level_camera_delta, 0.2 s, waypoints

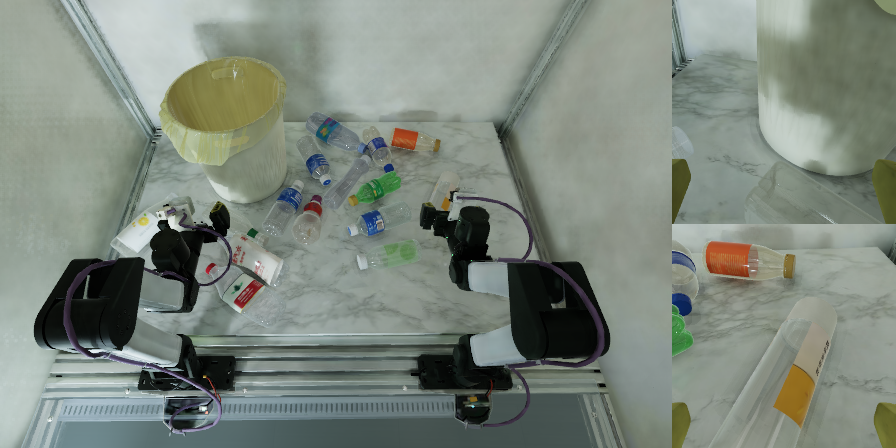R 296 754 491, 6 39 92, 100 0 -6, 93. L -327 726 468, -3 13 99, 99 -13 5, 93. Camera 851, 1 86 51, 100 -1 0

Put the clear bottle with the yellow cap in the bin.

R500500500496502503492 L500502502496502503500
